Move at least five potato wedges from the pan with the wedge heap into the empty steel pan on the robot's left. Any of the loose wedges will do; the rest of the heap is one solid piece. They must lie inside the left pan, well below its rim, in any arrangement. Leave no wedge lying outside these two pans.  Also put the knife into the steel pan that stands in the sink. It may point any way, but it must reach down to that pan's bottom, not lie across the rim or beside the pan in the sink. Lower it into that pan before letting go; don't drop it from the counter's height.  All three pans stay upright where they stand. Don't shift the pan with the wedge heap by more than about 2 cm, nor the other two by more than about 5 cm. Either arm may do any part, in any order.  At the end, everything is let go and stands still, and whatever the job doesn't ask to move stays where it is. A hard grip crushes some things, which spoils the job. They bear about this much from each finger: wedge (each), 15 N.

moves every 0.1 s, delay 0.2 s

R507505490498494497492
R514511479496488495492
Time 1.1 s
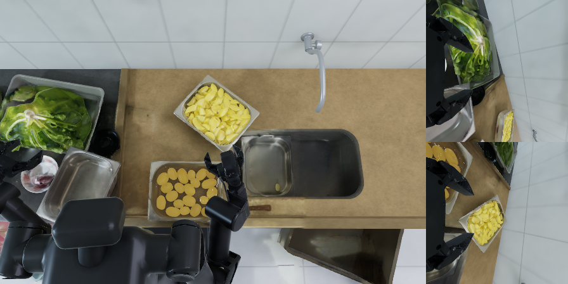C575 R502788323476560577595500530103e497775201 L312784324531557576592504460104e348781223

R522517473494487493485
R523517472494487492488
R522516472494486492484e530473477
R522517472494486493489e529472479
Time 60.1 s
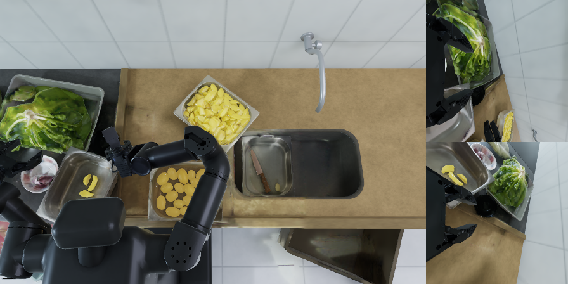C575 R393805330463581546589516542060e497720299 L312784324531557576592504460104e348781223

R586512544503532494500e515490497
R590509536503531494500e515490496
R590505530503530494500e514490496
R589502522503529494500e513490496
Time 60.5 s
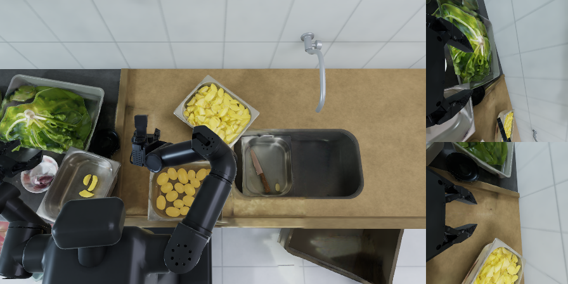C575 R427810349494581559600509497060e503716298 L312784324531557576592504460104e348781223

R585498516504527494500e512491496
R579497509504524494500e512492496
R570495505504521495500e510494496
R560495501504518496500e509494496
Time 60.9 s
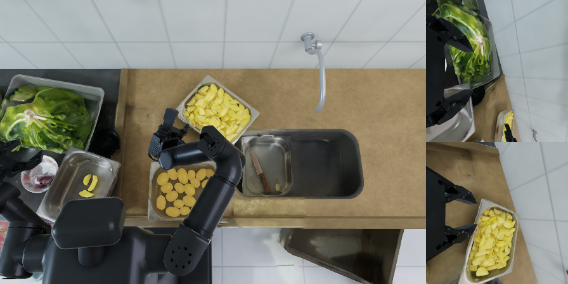C575 R463810357525577558590503457060e508713297 L312784324531557576592504460104e348781223

R548495499503515497500e507496497
R535496498502511497500e505497498
R521497500501506498500e502498499
R509499500e501499499
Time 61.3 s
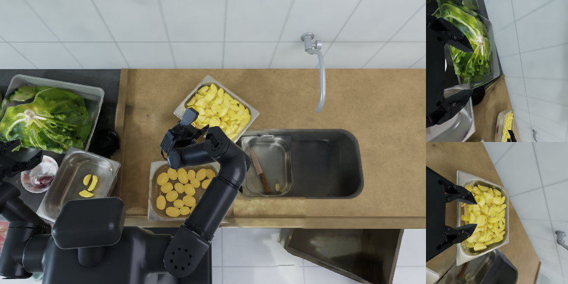C575 R485808357543573553577501436060e511711295 L312784324531557576592504460104e348781223

R503499501
hold
hold
hold
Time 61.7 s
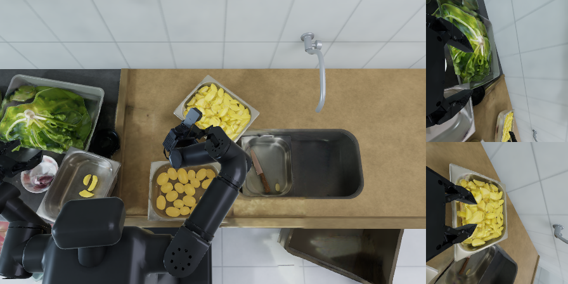C575 R488808357546572552575500433060e512711295 L312784324531557576592504460104e348781223

R501509501
R500519501
R498525499
R498524498
R498521498
R498519498
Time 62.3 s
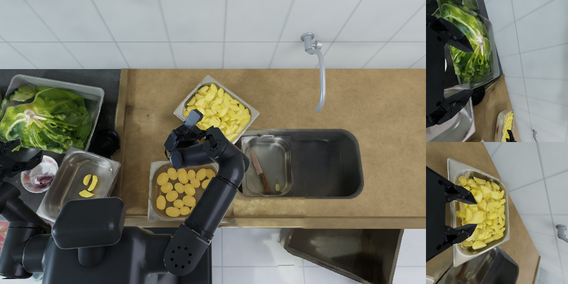C575 R489814358546572552575501433060e510715295 L312784324531557576592504460104e348781223

R498511498500500500495
R498505498500500500495
R498502499500499500494
R498501500500499500494
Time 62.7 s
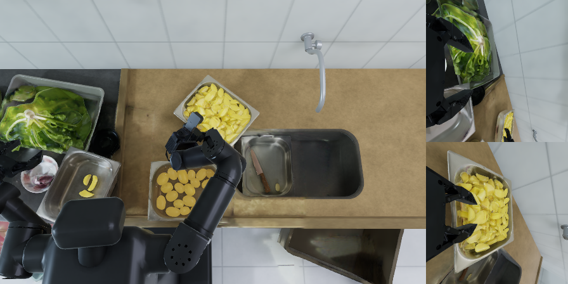C575 R489820358546572552574500433057e508719296 L312784324531557576592504460104e348781223

R499501499500500500494
R499501499500500500494
R498501499500500500494
R499501500500500500494
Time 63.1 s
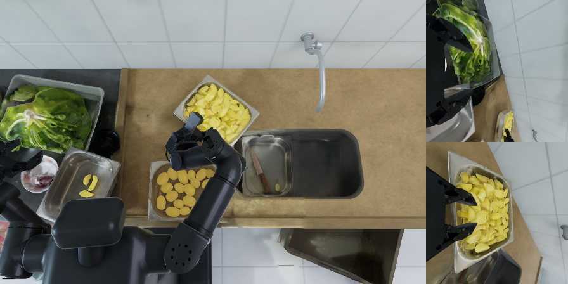C575 R489820358546572552575501433051e508719296 L312784324531557576592504460104e348781223

R500501500500500500494
R500500500500500500494
R500500500500500500495
R500500500500500500495
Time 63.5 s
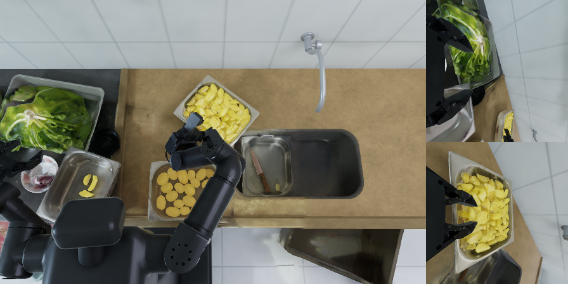C575 R489820358546572552575501433046e508719296 L312784324531557576592504460104e348781223

R500495500500500500507
R500490500
R500481501
R501476501
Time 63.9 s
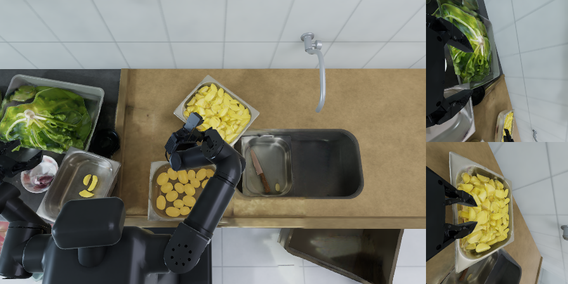C575 R488819357546572552575500433046e508718296 L312784324531557576592504460104e348781223

R501471502
R501468502
R500479503
R500492502
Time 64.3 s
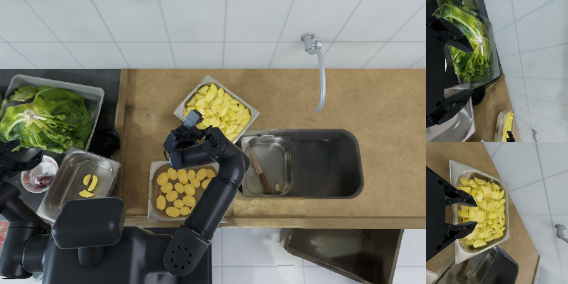C575 R488812357546572552574500433046e510713295 L312784324531557576592504460104e348781223

hold
hold
R501498501
R501498501
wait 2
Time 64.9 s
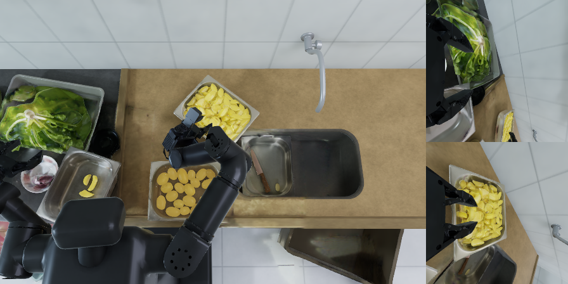C575 R488807357546572552575501433046e512709295 L312784324531557576592504460104e348781223

hold
R486499496500494501500
R473497491500488502500
R467497488501486502500
R466497489501486501500
R465497489501485501500
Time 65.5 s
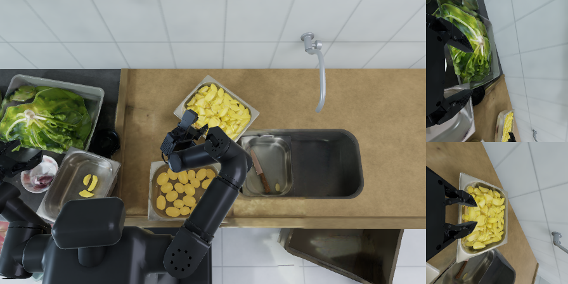C575 R481806355539572557581502442046e512708295 L312784324531557576592504460104e348781223

R465496489501485502500
R466497488500486501500
R465497489501485501500e489492505
R464497489501485502500
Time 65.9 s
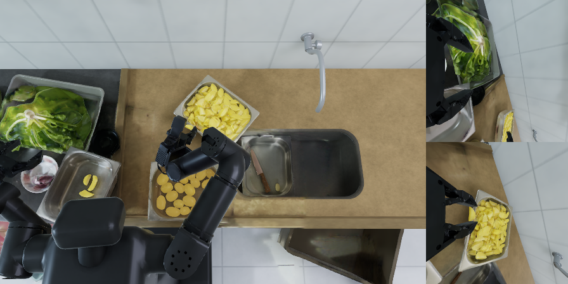C575 R468804351525572565591505460046e510706296 L312784324531557576592504460104e348781223

R466497488501486501500
R466496487501485501500
R466497486501485501500
R467498486501485501500
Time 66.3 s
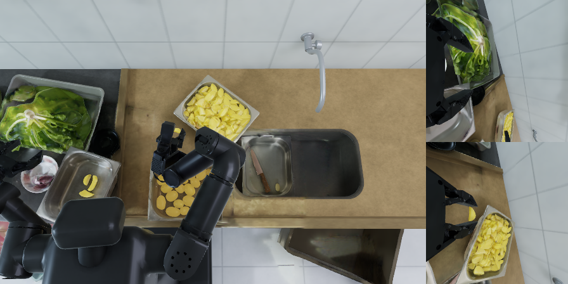C575 R453803346509571570598507480046e506704298 L312784324531557576592504460104e348781223

R466498485500485502500
R468498484500485501500
R467497484501485501500
R467498483501485502500
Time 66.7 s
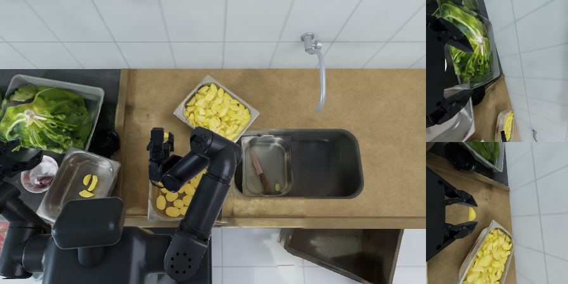C575 R439801340492571570600510502046e503702299 L312784324531557576592504460104e348781223

R468498482501485502500
R469499482501485501500
R469499481501485501500
R469499480501485501500e497502501
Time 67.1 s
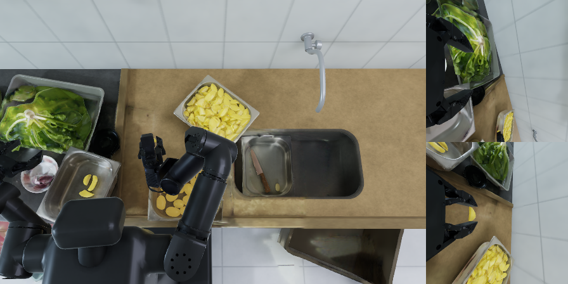C575 R427800334477569568597512521046e499701300 L312784324531557576592504460104e348781223

R470499480501485501500e499504501
R470499480501486502500
R470499480501486502500
R470500477500485502500
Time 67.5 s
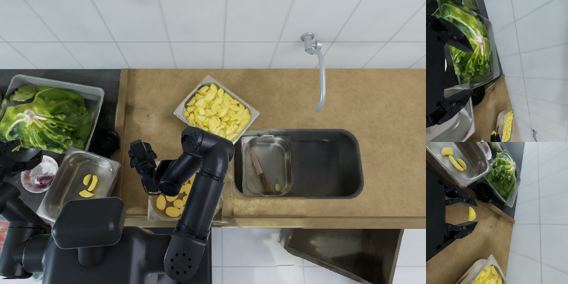C575 R415800326461568563590513542046e497701300 L312784324531557576592504460104e348781223

R471499478501485502500e498505501
R471499479502485501500e499507501
R472500478501486502500
R472499477500486502500
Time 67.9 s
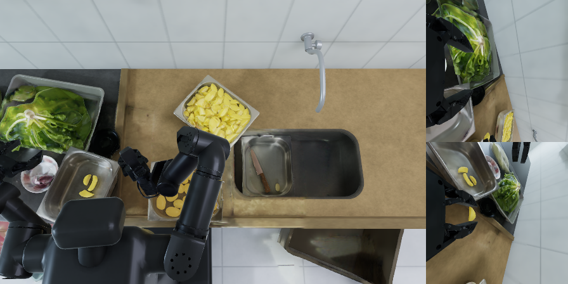C575 R401799315445565552576514563046e494701301 L312784324531557576592504460104e348781223

R472501475500486501500
R472499476501486502500e496509501
R473499476502485502500e500512501
R474500477501487502500
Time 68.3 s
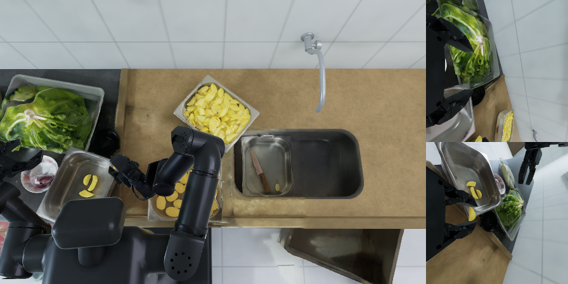C575 R390799305434564540561515578046e490702302 L312784324531557576592504460104e348781223

R473500476501486502500
R471500473501485502500e491511501
R472501475501486502500e494515501
R471503478500488502500
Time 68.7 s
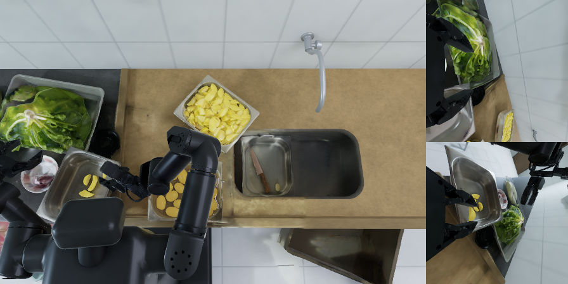C575 R379799295425561526543514589046e487705302 L312784324531557576592504460104e348781223

R470507480500489502500
R469511482500490502500e485524500
R469515485500491501500e488530498
R468518490499494501500
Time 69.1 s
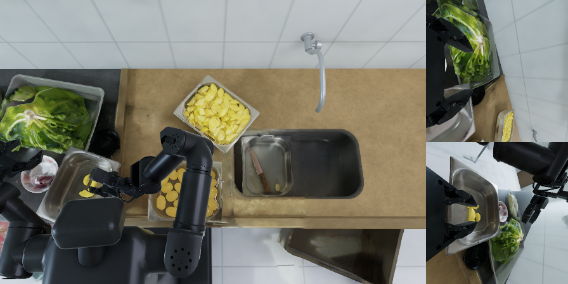C575 R368801286421559513526514596046e481711303 L312784324531557576592504460104e348781223

R469520493500496501500
R472523496e484534493
R473525498e488538490
R473525500
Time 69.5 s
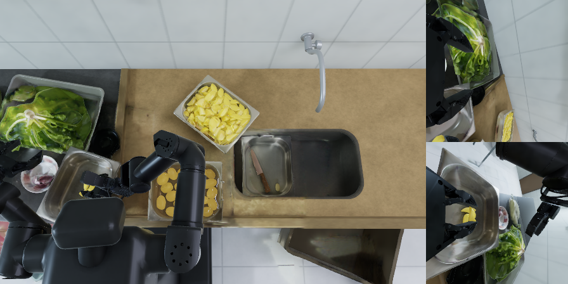C575 R358808283419559507518514597046e475720302 L312784324531557576592504460104e348781223

R472525500
R473526500e496551477
R473525500
R475524500497501501500
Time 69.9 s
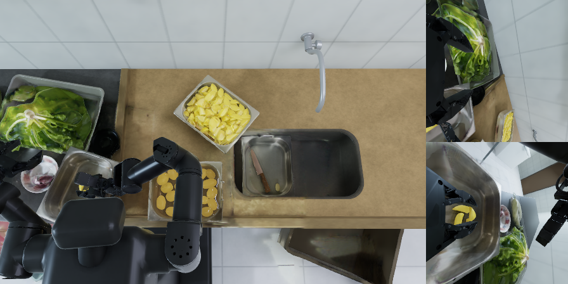C575 R347818284420559506517512598046e470735297 L312784324531557576592504460104e348781223

R477523501497501501500
R485512498497502501514
R494503496496503501511
R500503496498500500508
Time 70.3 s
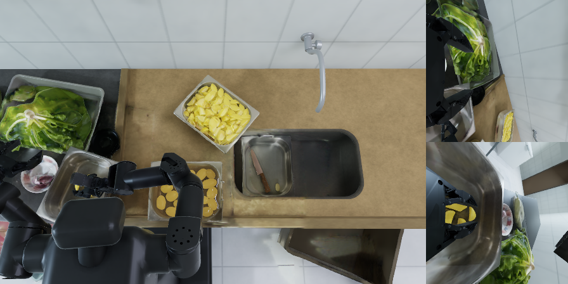C575 R338828285420559505514511598046e469756284 L312784324531557576592504460104e348781223

R500504497
R501504498
R501504498
R501504498
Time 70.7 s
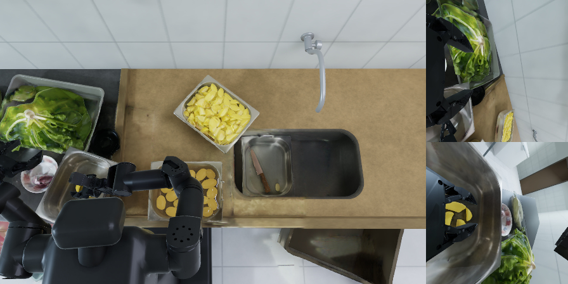C575 R336828285419558505516514598055e469759281 L312784324531557576592504460104e348781223

R509488497
R516473496
R518453499500500501495
R521445499501500501495
R522442499501500501495
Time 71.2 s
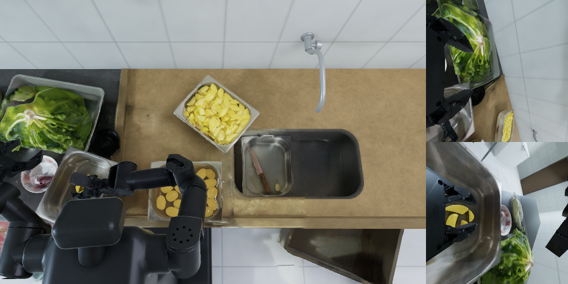C575 R341822283420559505517515597055e474757284 L312784324531557576592504460104e348781223

R522442499
R523442499
R523442500
R512465501
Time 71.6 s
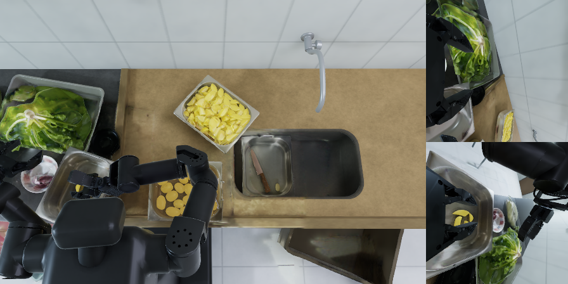C575 R349802282420559505517515597051e484749290 L312784324531557576592504460104e348781223

R502487502
hold
hold
R504501515499505500500e505501498
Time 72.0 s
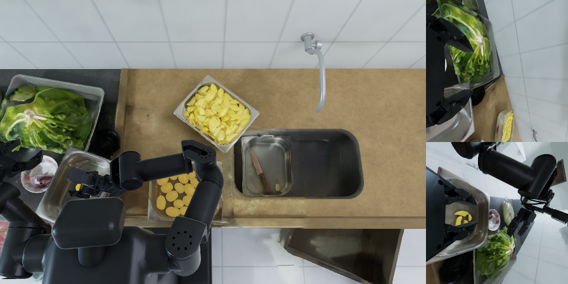C575 R355788282419558506517514598051e491743292 L312784324531557576592504460104e348781223

R519504558498518500500e519505493
R548511611496536500500e537510484
R591522647494550498500e551511474
R567518591496532498500e533507482
R596523590496536496500e535505477
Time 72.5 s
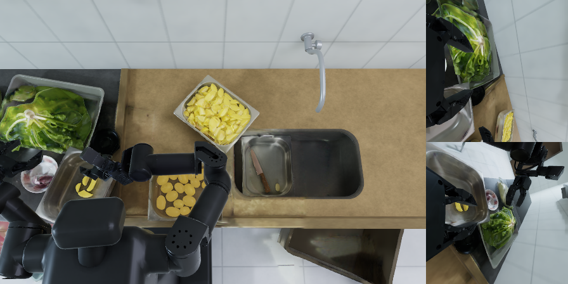C575 R369790314426560532550517585051e500745289 L312784324531557576592504460104e348781223

R657532610495552492500e549502466
R624527579497537493500e536500475
R627522549497533493500e532497474
R664520545496542491500e537493468
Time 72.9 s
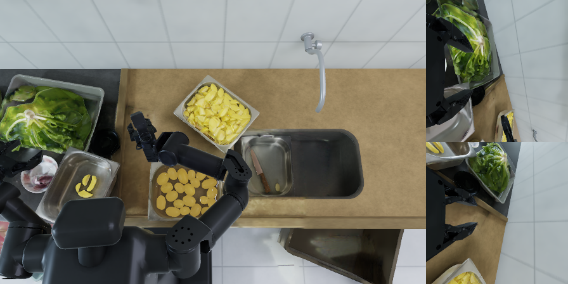C575 R416800356462567564591514540051e518746278 L312784324531557576592504460104e348781223

R621515530498529492500e526493478
R587508510498520494500e517495483
R571505504498517496500e513496486
R547502504499511497500e509496491
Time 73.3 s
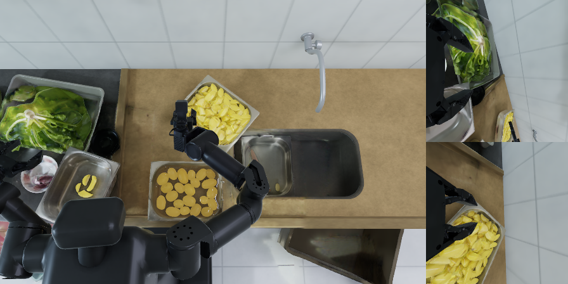C575 R464806370497571570600504500051e529744270 L312784324531557576592504460104e348781223

R507502499
R499501500
R498501500
R498501500
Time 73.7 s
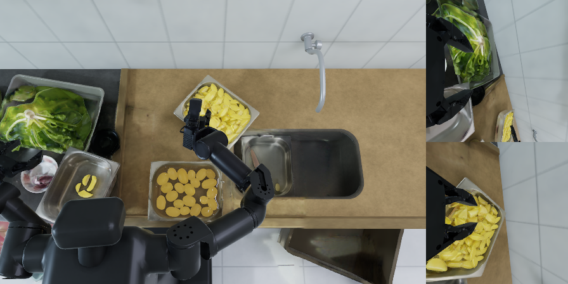C575 R482807372511572569599500485051e532743266 L312784324531557576592504460104e348781223

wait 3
R500511500500502500500
R500521500500504500500
R500527497500504500500
R500526498
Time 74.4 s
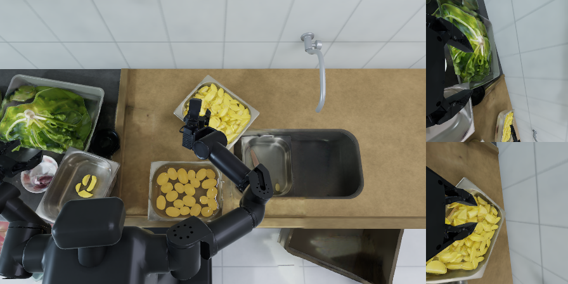C575 R481809372512572569599500483051e531744267 L312784324531557576592504460104e348781223

R500523498
R500520498
R500511499500501500495
R500505499499501500495
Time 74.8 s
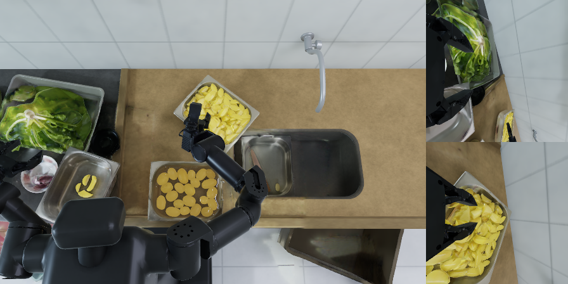C575 R481819372513572569598501480051e528748266 L312784324531557576592504460104e348781223

R500501500500500500494
R501500500500500500494
R501499500500500500494
R501499500500500500494
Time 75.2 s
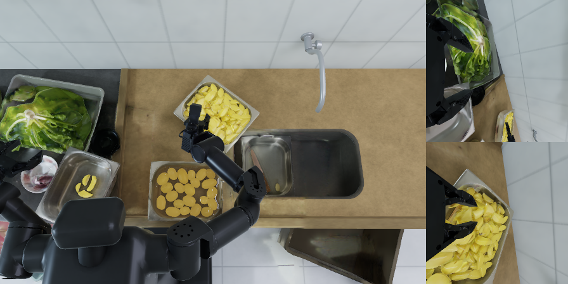C575 R481821371514572568598501480045e527749266 L312784324531557576592504460104e348781223

R501499500500500500494
R501499500500500500494
R500499500500500500494
R500500500500500500494
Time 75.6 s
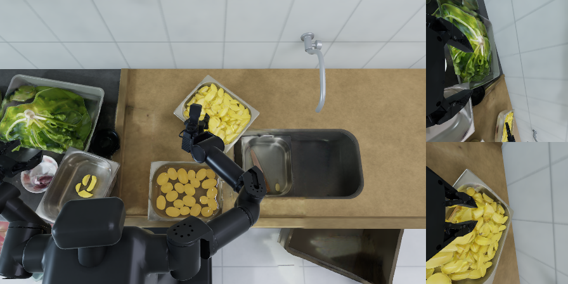C575 R481821371514572568598501480038e527749266 L312784324531557576592504460104e348781223

R500500501500500500495
R500500501500500500495
R500495500500500500507
R500490500
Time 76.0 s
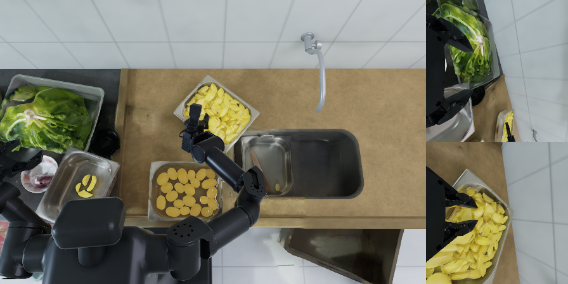C575 R481821371514572568598501480037e527749266 L312784324531557576592504460104e348781223

R500481501
R500476502
R500471503
R501468502
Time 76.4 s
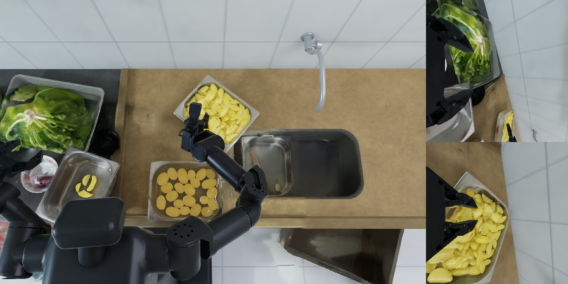C575 R481817371514573567598500480037e528748266 L312784324531557576592504460104e348781223

R501479502
R500492502
hold
hold
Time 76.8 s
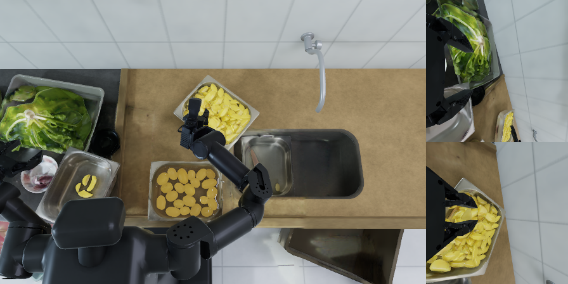C575 R481807372514572568598501480037e531744267 L312784324531557576592504460104e348781223

R488499492500495500500
R475498485499491499500
R470498482498489499500
R469497482499489499500
R469495483499489500500
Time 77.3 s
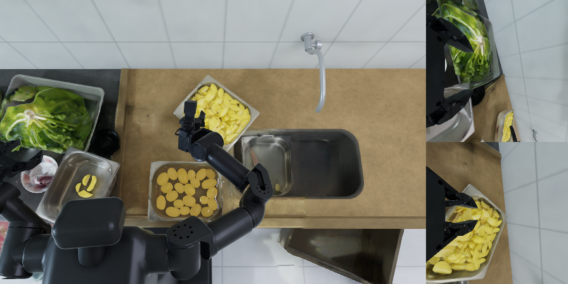C575 R475806368508573568599500488037e531743267 L312784324531557576592504460104e348781223

R469497482499489500500
R470496483499489499500
R470496482499488499500
R468495482499489500500
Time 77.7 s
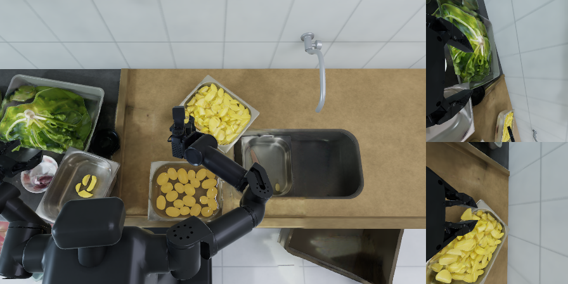C575 R464805361499574568600500502037e531743267 L312784324531557576592504460104e348781223

R468496482499489500500
R467496481498488500500
R467496481498488500500
R467496482499489500500
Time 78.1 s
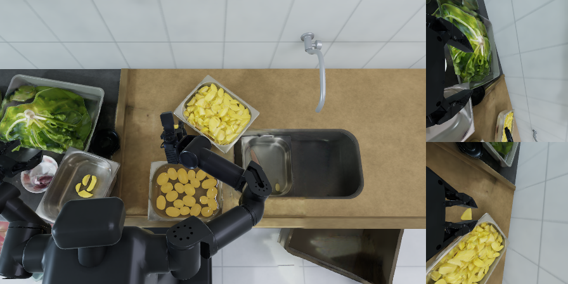C575 R451803353488575565598498520037e530743268 L312784324531557576592504460104e348781223

R468497481499489500500
R468497480499488500500
R468496479499488500500
R469496479499489499500
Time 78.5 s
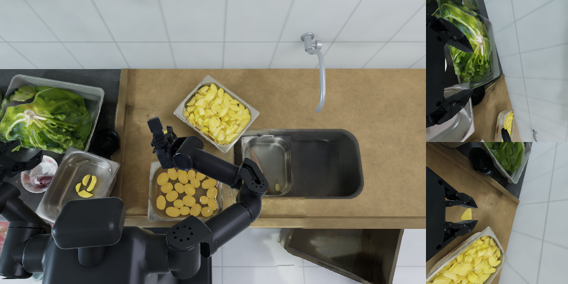C575 R438802345479577560594498535037e528743271 L312784324531557576592504460104e348781223

R469497479499489500500
R469497479499488500500
R469498479498488499500
R469497479498489500500
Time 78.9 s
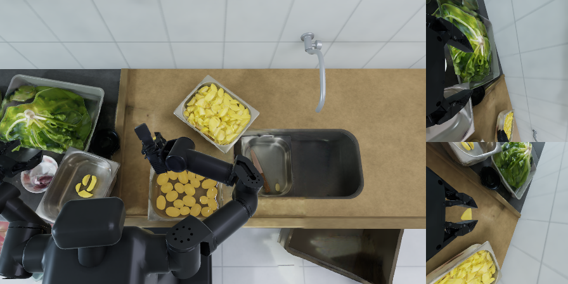C575 R426801336470578555587498550037e524744275 L312784324531557576592504460104e348781223

R470497479499489500500
R471498477499488500500
R469498477499488500500
R471498477499489499500
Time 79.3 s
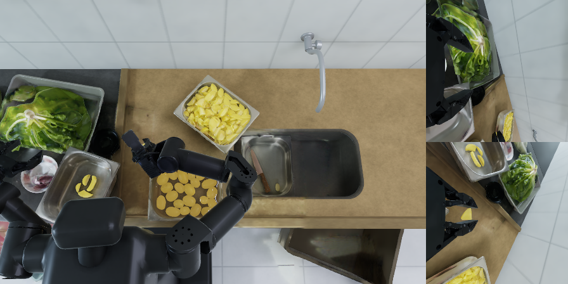C575 R414800327462580547577499563037e518744279 L312784324531557576592504460104e348781223

R471499477498488499500
R472499478499489500500
R472499478499489500500
R472500476499488499500
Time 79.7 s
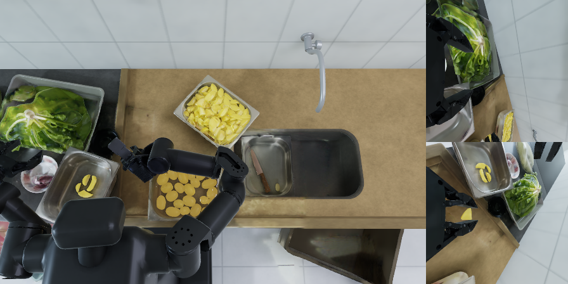C575 R403800318456581539566500576037e512745283 L312784324531557576592504460104e348781223

R472499477499489499500
R472500476498489500500
R473500476498489500500
R474501477499489499500
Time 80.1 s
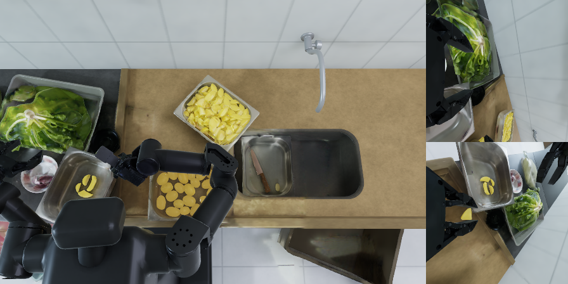C575 R393799309452582531554500584037e505745287 L312784324531557576592504460104e348781223

R473501476499489499500
R472504478499489500500
R472507479499490500500
R474513482499491499500
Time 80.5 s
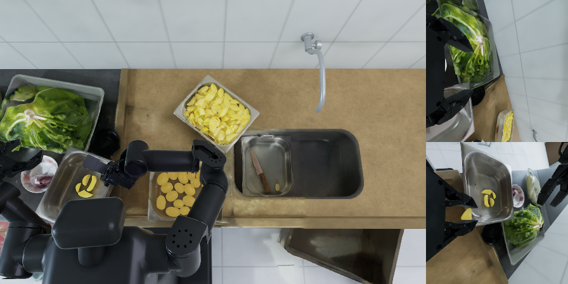C575 R382800299448583521540502592037e495745290 L312784324531557576592504460104e348781223

R474517484500492499500
R477523490500494499500
R478527491499495499500
R481531496
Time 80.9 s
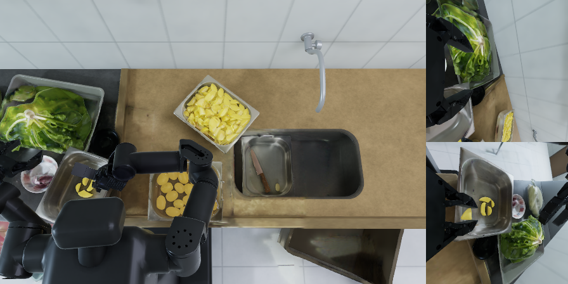C575 R371804291446583513528503596037e485746292 L312784324531557576592504460104e348781223

R483533498
R486534500
R486534499
R486532500
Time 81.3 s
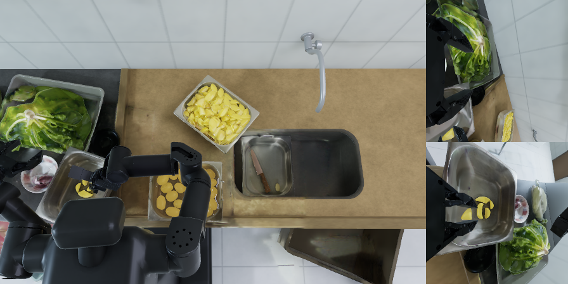C575 R362817291446583511523503597037e476749290 L312784324531557576592504460104e348781223

R487530499
R493517499499500500514
R498506498499500500511
R499501499500500501507
